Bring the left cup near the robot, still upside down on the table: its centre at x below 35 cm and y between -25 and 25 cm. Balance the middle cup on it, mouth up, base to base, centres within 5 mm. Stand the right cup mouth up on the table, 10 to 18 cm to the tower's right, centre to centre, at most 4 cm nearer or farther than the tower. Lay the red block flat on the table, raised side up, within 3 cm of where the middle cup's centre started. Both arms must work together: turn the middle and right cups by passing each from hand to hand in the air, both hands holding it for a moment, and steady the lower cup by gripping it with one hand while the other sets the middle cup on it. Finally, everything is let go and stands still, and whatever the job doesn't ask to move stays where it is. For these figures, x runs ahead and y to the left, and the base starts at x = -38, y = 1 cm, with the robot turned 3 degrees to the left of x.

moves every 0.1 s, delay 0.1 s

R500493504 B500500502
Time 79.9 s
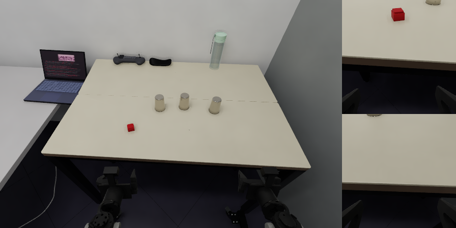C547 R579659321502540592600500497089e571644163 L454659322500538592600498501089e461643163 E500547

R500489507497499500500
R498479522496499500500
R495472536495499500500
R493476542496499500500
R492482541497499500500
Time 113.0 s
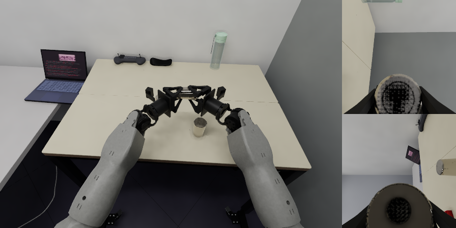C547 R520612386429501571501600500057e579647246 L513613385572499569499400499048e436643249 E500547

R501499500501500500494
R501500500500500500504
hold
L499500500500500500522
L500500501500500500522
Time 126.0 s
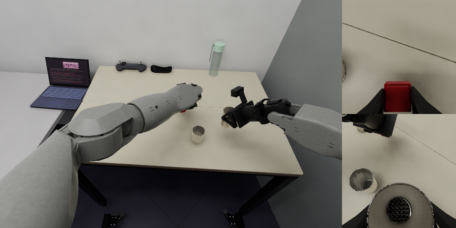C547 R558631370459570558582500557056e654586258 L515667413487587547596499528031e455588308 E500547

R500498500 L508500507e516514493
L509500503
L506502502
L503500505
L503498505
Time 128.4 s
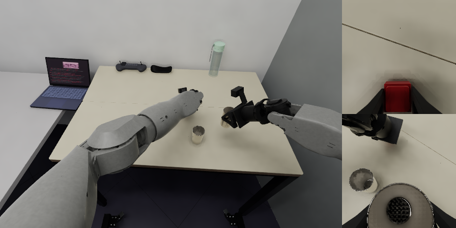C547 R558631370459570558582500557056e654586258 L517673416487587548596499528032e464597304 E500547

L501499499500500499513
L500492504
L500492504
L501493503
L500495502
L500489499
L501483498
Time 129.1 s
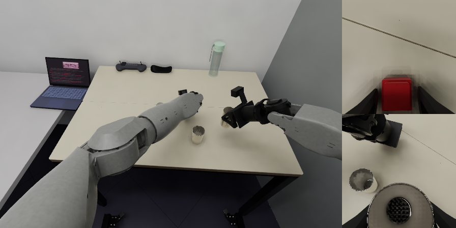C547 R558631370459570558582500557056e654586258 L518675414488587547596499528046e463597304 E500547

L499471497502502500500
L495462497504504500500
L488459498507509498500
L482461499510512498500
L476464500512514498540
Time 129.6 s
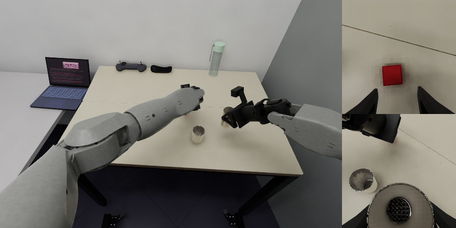C547 R558631370459570558582500557056e654586258 L519661411495585553598495517046e449594305 E500547

L475467499512515498540
L472474497512516498529
L469479496512515499510
L463489494512514499500
L461494492512514498500
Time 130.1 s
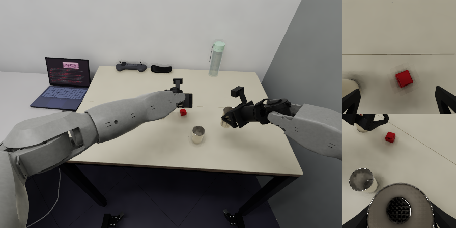C547 R558631370459570558582500557056e654586258 L510649409517572568599490487088e422589300 E500547

L459497491511514498500
L459498492511514498500e455501471
L460498492511515498500e460504470
L461502489511514498500
L462506488510513499500
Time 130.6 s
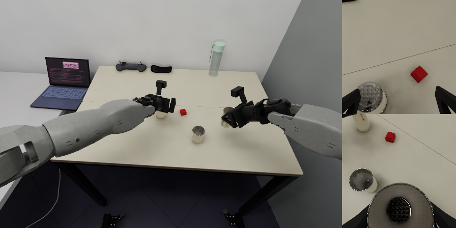C547 R558631370459570558582500557056e654586258 L494646406541555573590490457088e401588289 E500547

L467504490509512499500
L475500495507509499500e484503482
L480501497506507499500e489506485
L485505496505506499500
L487509494503506500500
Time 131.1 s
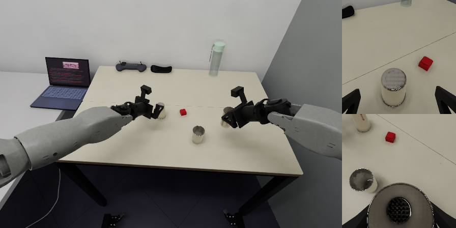C547 R558631370459570558582500557056e654586258 L481647402556543571580495440088e391588280 E500547

L489506496503505500500
L488502499504503500500
L491500499503502500500
L493502498502503500500
L493502498503503500500
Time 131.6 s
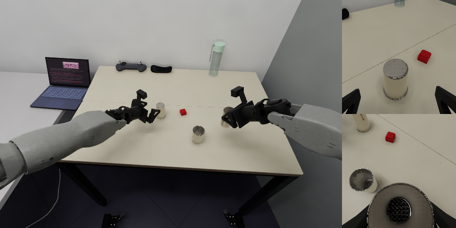C547 R558631370459570558582500557056e654586258 L478650400561539569575497434088e389589278 E500547

L491503499503503500500e498505494
L492503498e499505494
L494504498
L498502498
hold
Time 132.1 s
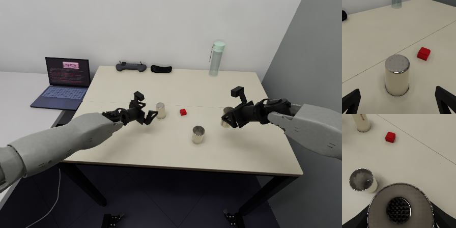C547 R558631370459570558582500557056e654586258 L476651399564537567573498432088e389591276 E500547

hold
L499498500
L499498500
L499498501
L499498501
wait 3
R499498500
hold
L501498500
L504504503502500499500
L507510507503500497500
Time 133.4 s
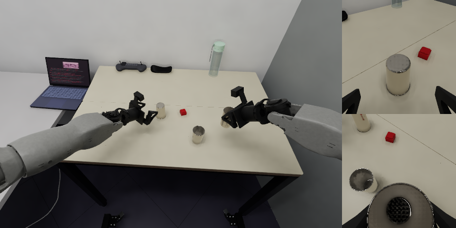C547 R558631370459570558582500557056e654586258 L475651400564536568573499432088e390592276 E500547

L512522511504500495500
L520528511505501494500
L519525508504501495500
L518519507503501496483
L516512509504500496483
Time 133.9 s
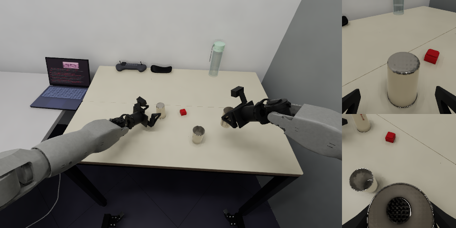C547 R558631370459570558582500557056e654586258 L480661405566526570573499432085e399599280 E500547

L511509511504499496491
L510506509503500497500
L510504505
L509502504501500498500
L508502504e511508500
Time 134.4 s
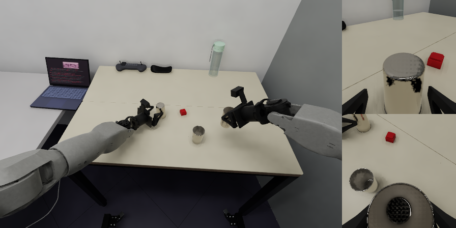C547 R558631370459570558582500557056e654587258 L483664410567519572573500432071e407605282 E500547

L507503504500500498500
L509505502500500498500
L507504501
L507502501
L505499503
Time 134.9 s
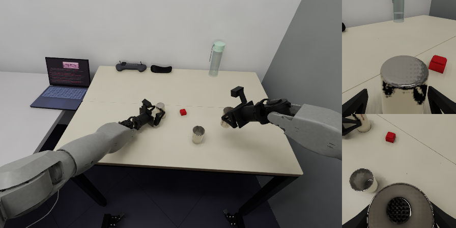C547 R558631370459570558582500557056e654587258 L485666412567516573574499432071e411608283 E500547

L503498502500500499472
L503497500500500499472
L502498500500500499484
L502498500500500500492
L502498500500500500492
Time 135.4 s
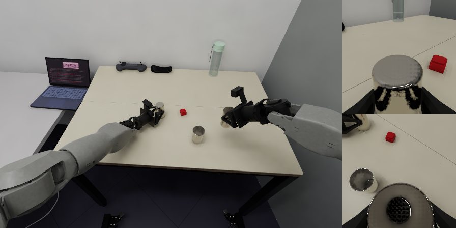C547 R558631370459570558582500557056e654587258 L486666413567516573574499432051e412608283 E500547

L502497500500500500492
L501498500
R501498500
L501498500
hold
L501498500
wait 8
R492499499500496500500 L500494499
R484499498500492500500 L500490499
R473499497500486500500 L503485489500503499490
R464495498501482500500 L502483481500505500490
R476492502501489500500 L497487487501503501490
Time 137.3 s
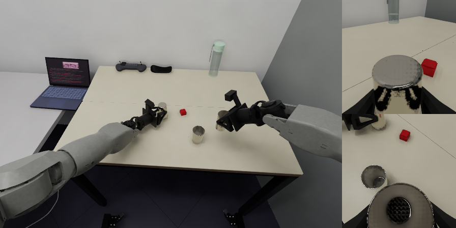C547 R551634367451571550572501569056e652587261 L490663409569516570572498430051e410607282 E500547

R480492503501491500500 L498493483501504501490
R478495499501488500500e493490516 L503496473500506500490
R477496500501488500500e492489517 L510497464500509500490
R476491502501488500500 L506498465500508500490e482500483
R472489503502487501500 L505500464500507501490e483502482
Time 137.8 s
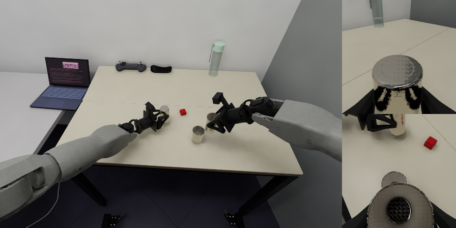C547 R540635365442572538556501583056e648585268 L493659397576515563564499423051e402605278 E500547

R472492501502487501500 L506503462500508500490
R483495500501492500500 L503502476500505500490
R483495500501492500500 L502500478500505500490
R479496499501489500500 L505499471500506501490
R478495501501488500500 L507498468500507500490
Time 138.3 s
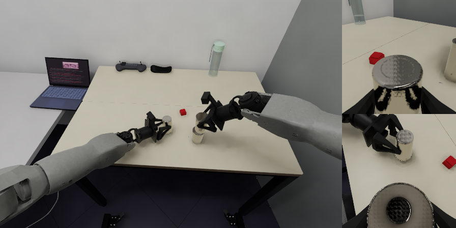C547 R529634364435571527539500592056e643584275 L497661382583516554555498416051e396606272 E500547

R482493502501492501500 L503498480500505500490
R482493502501493501500 L501502486501503500490
R482497500500493500500 L501505486501503500490e498504492
R483497502501494500500 L502506485500503500490
R485496502501494500500 L501508486499503500490
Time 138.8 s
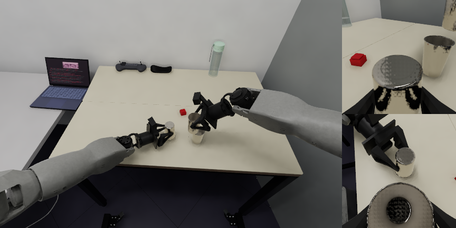C547 R521635363432571517525500597056e638583281 L500661373587515548548499413051e393605269 E500547

R489499500500496500500 L500506492
R493500503 L498505498
R495502503 L498504500
R496503503 L497505501
R496504501 L500503500
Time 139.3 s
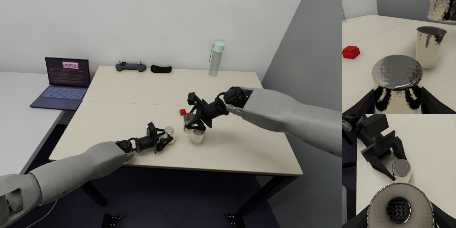C547 R517635364431571514521500598056e635584284 L499665370587515546547498412051e393607268 E500547

R497505500 L501502499
R499504500
hold
hold
R499497501
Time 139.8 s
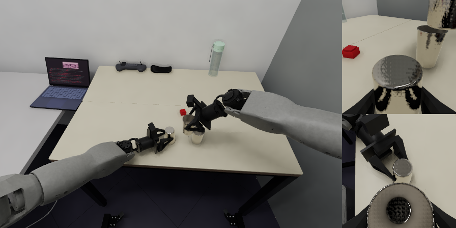C547 R516638364431571514521501598056e634584284 L499666370587515546547499412051e394607268 E500547

R499497501
R499497501
R500497501
R500498500
hold
R500498500
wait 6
R493499503
R486499505
R473499507
R466499507
R470499505
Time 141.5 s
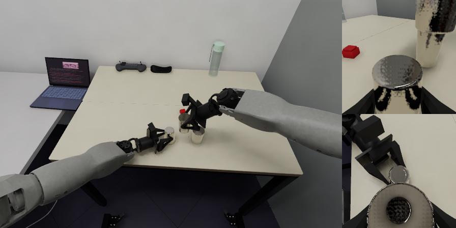C547 R510638366431571515521500598056e629586287 L499666370588515546547499412051e394607268 E500547

R475500504
R479500505
R485501507e485507505
R487500504e488507503
R489503501
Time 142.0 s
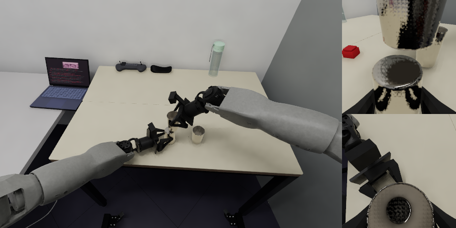C547 R500638370431571516521499598056e620588292 L499666370588515546547499412051e394607268 E500547

R491508497
R493508498
R496504499
R498504499
R499505499
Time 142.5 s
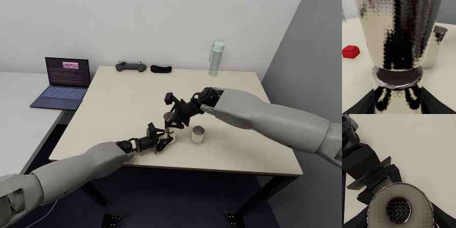C547 R496640370431571515521500598056e617590293 L499666370588515546547499412051e394607268 E500547

R500505499
R499504499
R499504499
R499503499
R499501498 L500498500
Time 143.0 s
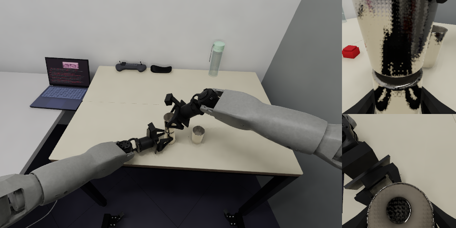C547 R496642370431571515521500598056e617591293 L499666370588515546547499412051e394607268 E500547

L500498500
hold
hold
hold
L500498500
hold
hold
L500498500
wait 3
R500499500500500500520
R500499500500500500520
R500499500500500500512
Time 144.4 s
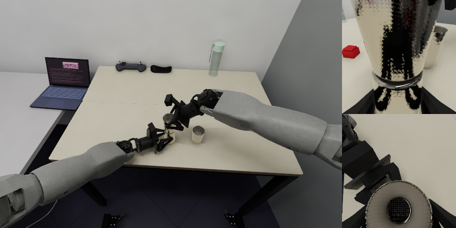C547 R496643370431571515521500598069e617591293 L499666370588515546547499412051e394607268 E500547

R500498500 L500498501
R500498500 L500498501
R500498501
R503495500
R506492499
R514485498 L500498500500500501534
R521479497 L500498500500500500535
R529474498500501500515 L500497501500500500525
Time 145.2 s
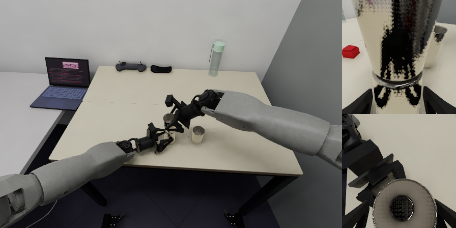C547 R498641368431571514520500598075e619590292 L499666370588515546546499411069e394607268 E500547

R533470499501501500515 L500498500500500500506
R526478498500500500508 L500498500
R526480498 L497498498500500500506
R528478496 L493497496500500500506
R523480495 L493497497
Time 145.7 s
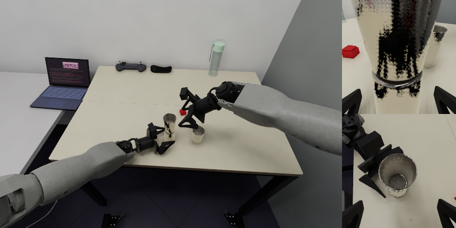C547 R511631367431571514520500598089e630585287 L499666370588515546546499411087e393607267 E500547

R521484499 L482495492
R517487500 L473493486
R510491499 L478495488
R503493499 L479495492
R500495500 L483491491
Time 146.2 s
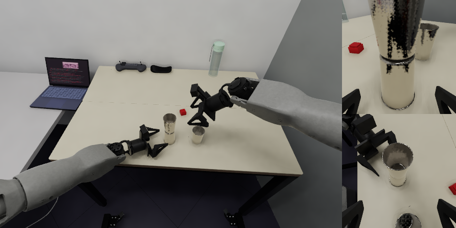C547 R519627366431571515521500598089e636581284 L490665366588516546546500411088e387604263 E500547

R500495499 L486489489
R500495499 L485491492
R500495500 L486493494
R500496501 L491494496e494498491
R500497501 L494495496e496499492
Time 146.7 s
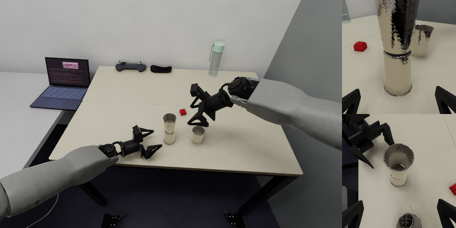C547 R519626365431571515521500598089e636581284 L484661362588515546546500411088e382600259 E500547

R500498500 L494498494
L494498493
L493497494
L493496496
L495496497
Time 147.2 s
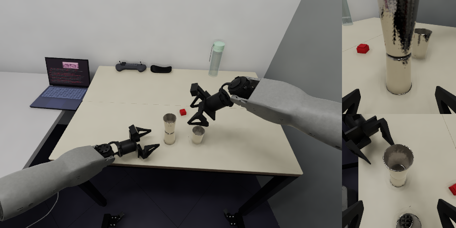C547 R519626365431571515521500598089e636581284 L482659361588515546546500411088e380600257 E500547

L498498497
L500499498
L500498499
L500498499
L500499498
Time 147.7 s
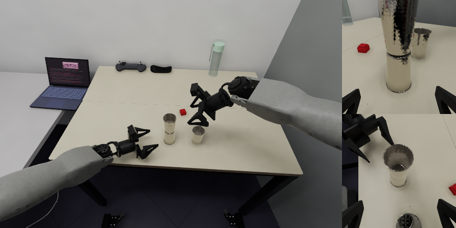C547 R519626365431571515521500598089e636581284 L481659361588515546546500411088e379599256 E500547

hold
hold
hold
L500498500
hold
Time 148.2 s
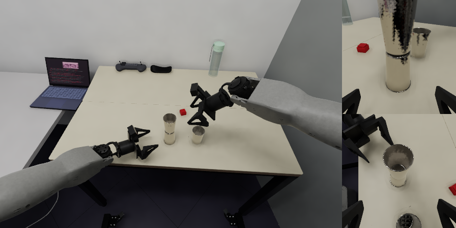C547 R519626365431571515521500598089e636581284 L481659360588515546546500411088e379599256 E500547

R500498500 L501498500
hold
hold
L500498500
hold
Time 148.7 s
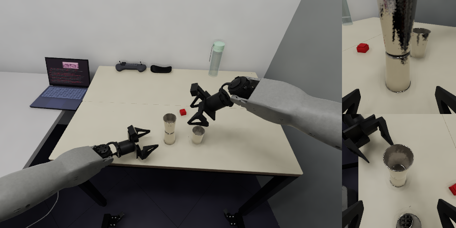C547 R519626365431571515521500598089e636581284 L481659360588515546546500411088e379599256 E500547

hold
hold
hold
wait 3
R500498500
R500498500
done
